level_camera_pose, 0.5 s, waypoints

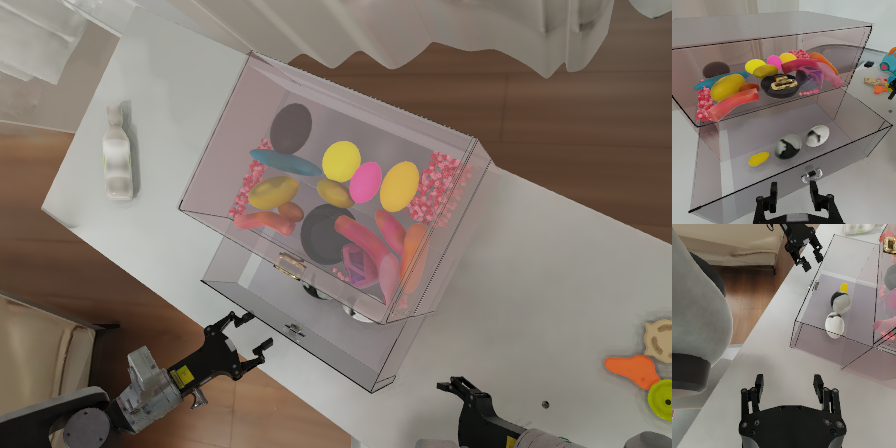R -138 725 -164, -77 63 9, 11 -1 99, 68. L -434 746 -66, 63 58 52, 65 -2 -76, 45. Camera 847, -37 92 12, 93 37 0
R465681209423563509511499599068 L392687234563558552565498424045

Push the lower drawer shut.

R465681209423563509511499599069 L396686241563557552565499424046
